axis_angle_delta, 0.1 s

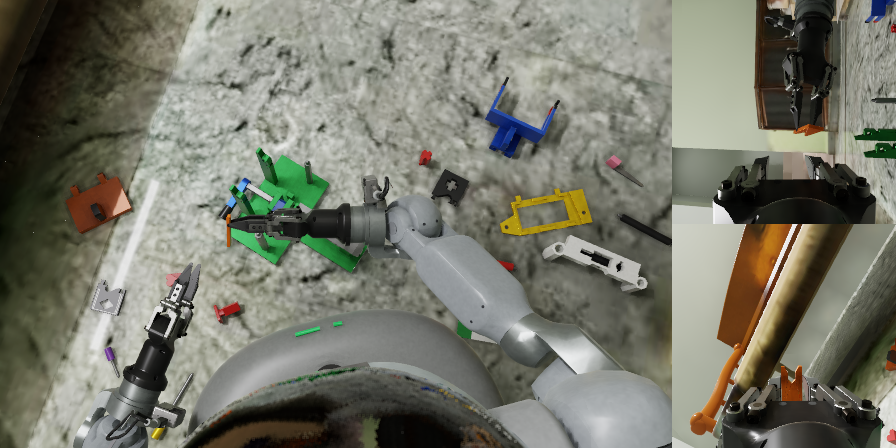R 383 110 295, 19 98 6, 47 -4 -88, 23. L 316 188 311, 82 -56 15, 11 -10 -99, 40. Camera 115 -5 1261, 24 -5 -97, -20 -98 0

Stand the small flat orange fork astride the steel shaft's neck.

right position: 0.1 0.7 1.4; rotation: 0.23 0.69 -0.69 4.4; gripper: 0.0
left position: 0.0 0.0 0.0; gripper: 4.0
